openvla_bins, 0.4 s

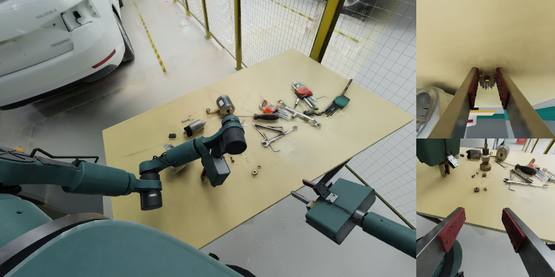R 277 150 535, -43 -18 88, 78 -58 26, 44. L -12 148 688, -27 68 69, 32 73 -60, 20. Base. Head 29 56. Camera 650, -16 -57 -80

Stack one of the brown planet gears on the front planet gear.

128 128 128 128 128 128 132 127 120 120 129 127 127 39 128 128 128 128 128
